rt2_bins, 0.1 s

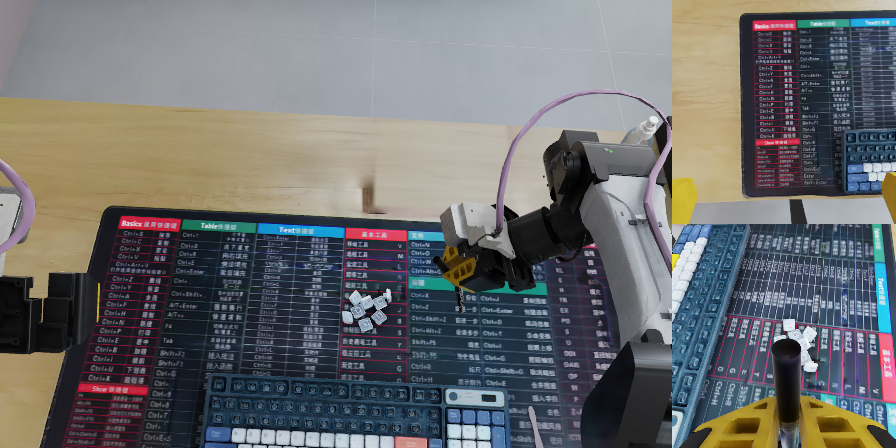R 394 -132 157, -11 75 -65, 99 16 1, 9. L 271 291 313, 47 -2 -88, 0 -100 2, 94. Camera 75 0 852, 47 2 -88, 6 -100 1

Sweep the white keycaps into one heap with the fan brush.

0 126 123 129 123 128 128 255 128 128 128 128 128 128 0
